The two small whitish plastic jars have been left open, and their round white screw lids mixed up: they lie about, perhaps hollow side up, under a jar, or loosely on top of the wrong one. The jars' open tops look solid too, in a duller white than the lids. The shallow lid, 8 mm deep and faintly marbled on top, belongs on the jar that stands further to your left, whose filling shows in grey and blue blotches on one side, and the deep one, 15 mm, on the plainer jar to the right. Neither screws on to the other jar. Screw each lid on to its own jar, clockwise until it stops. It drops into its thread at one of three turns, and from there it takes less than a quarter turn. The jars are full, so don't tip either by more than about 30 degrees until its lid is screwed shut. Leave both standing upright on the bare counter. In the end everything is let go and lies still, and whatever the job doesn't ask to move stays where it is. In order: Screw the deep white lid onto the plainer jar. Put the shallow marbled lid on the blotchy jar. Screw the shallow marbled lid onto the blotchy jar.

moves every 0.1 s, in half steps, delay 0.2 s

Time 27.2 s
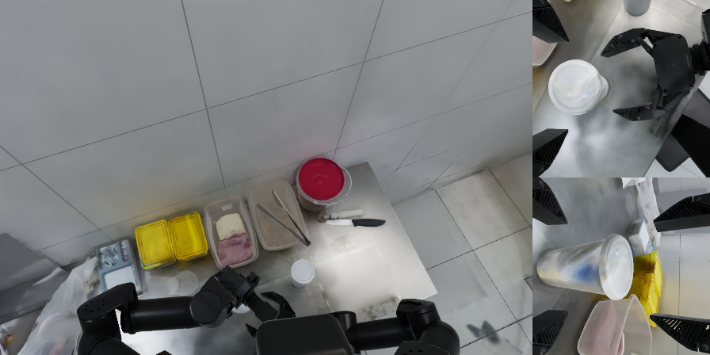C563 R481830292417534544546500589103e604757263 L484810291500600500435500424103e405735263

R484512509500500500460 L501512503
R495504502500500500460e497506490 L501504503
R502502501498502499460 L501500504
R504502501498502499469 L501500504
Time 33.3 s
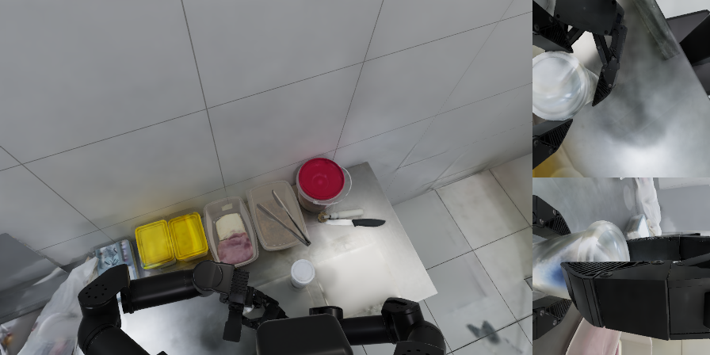C563 R477831294417534544546499589069e599759263 L484817290500600499404500527084e408727273

L504498508502566501500
L504498508503566499500e536500532
L504498506503566499500e537506528
R498498495 L506498502500566500500
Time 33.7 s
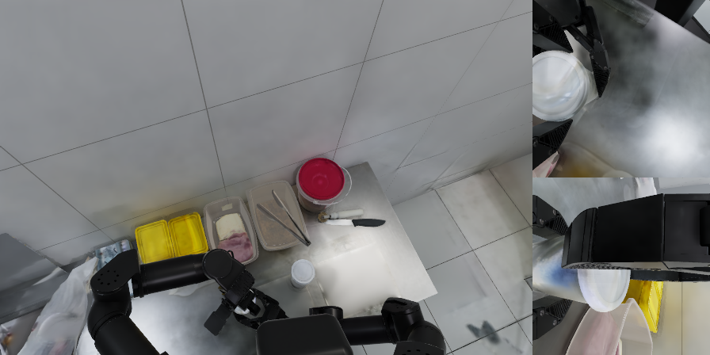C563 R478832295417534544547499588068e599759263 L483817291500600500428500569085e414725281

R498498495 L507498498500568500500
R497496497 L508496501500568500506
R497496497 L507496498500558500500
R498496499 L505498498500548500500e512490513
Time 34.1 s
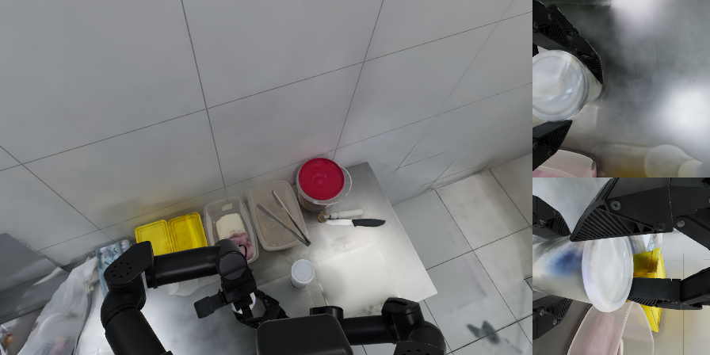C563 R478832294417535544547499589068e599759263 L484818291500600500470500595085e421725285

L501498496500528500500e503484510
L498494499502510501500
hold
hold
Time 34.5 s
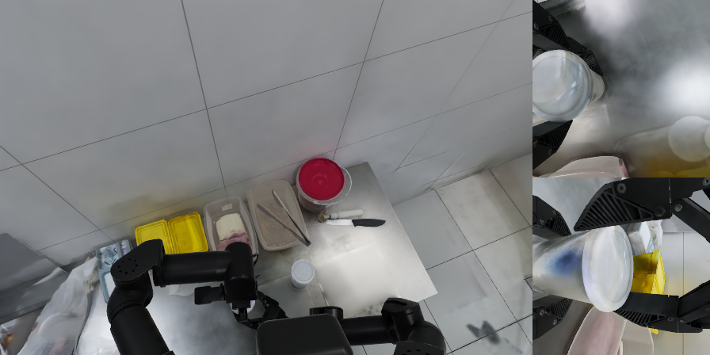C563 R477832294417534544546499589068e599759263 L484818291500600500490500600084e424725287

hold
R501502503 L500498500500500500519
R501506503 L500498500500500500519
R500504500500500500536 L499482502500500500515
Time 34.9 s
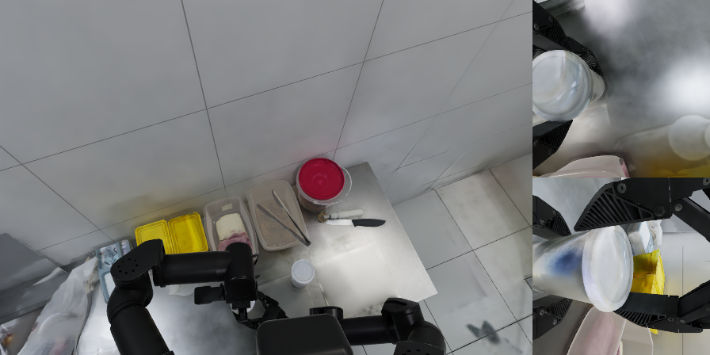C563 R478832294417534544546499589068e599759263 L484817291500600500491500600087e424724288

R500502500500500500536 L499466502500500500506e498448518
R518492491500500500530 L500434506e495420526
R534482482498500499513 L493406514
R568464469 L498422518
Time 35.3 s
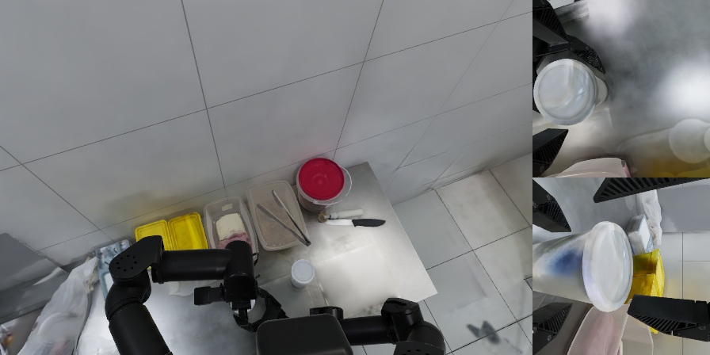C563 R478831293416533543546500589100e602758262 L484810289500600498491502600103e423718290

R589444457 L499448515
R576454465 L497476508e499448508
R551468476e554470479 L498494506e500452506
R525486490e527486484 L495496507
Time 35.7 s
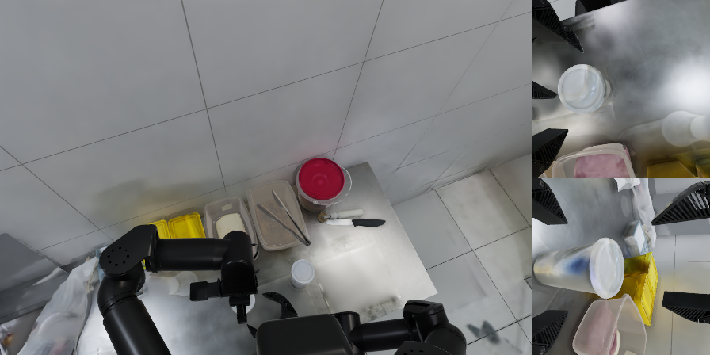C563 R492821286416534543546500589103e613752261 L485799290501600499490501600103e423707292

R511500498 L499498504
R504504501
R504504501
R504504501
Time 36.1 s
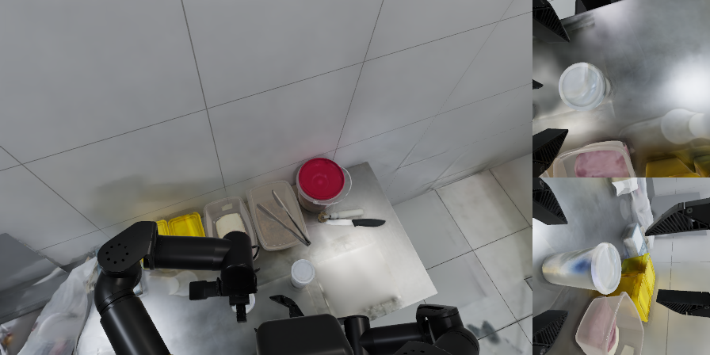C563 R495819284416534543546500589103e618749259 L484798291500600500491500600103e423702293

R504504501
R502504501
hold
hold
hold
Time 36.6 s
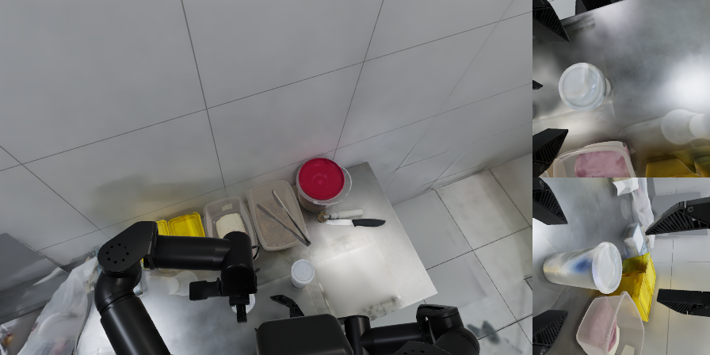C563 R495819284417534543546500589103e619749259 L484798291500600500491500600103e423702293

hold
hold
hold
hold
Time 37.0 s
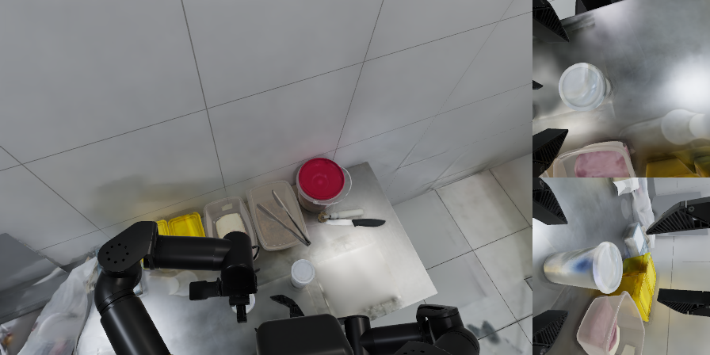C563 R495819284417534543546500589103e619749259 L484798291500600500491500600103e423702293

hold
hold
hold
hold
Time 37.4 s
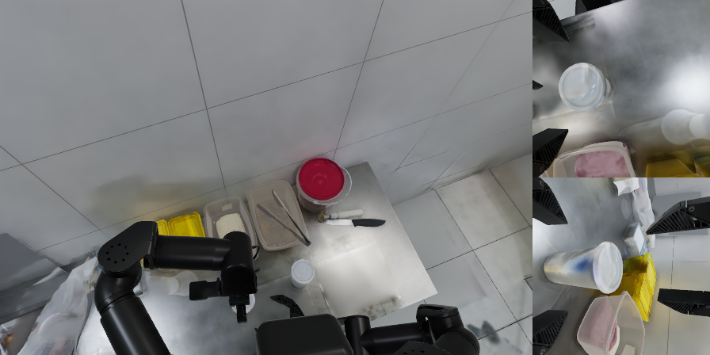C563 R495819284417534543546500589103e619749259 L484798291500600500491500600103e423702293

hold
hold
hold
hold
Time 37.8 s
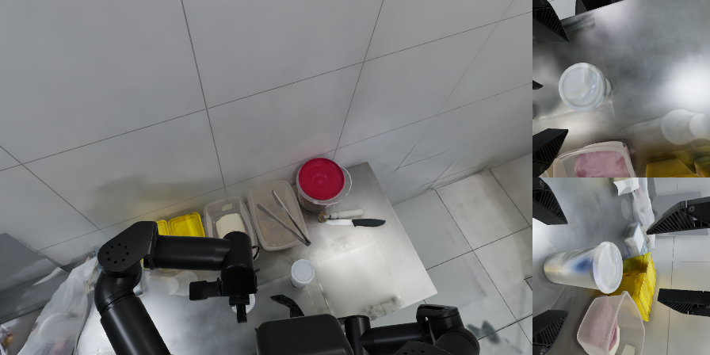C563 R495819284417534543546500589103e619749259 L484798291500600500491500600103e423702293

done
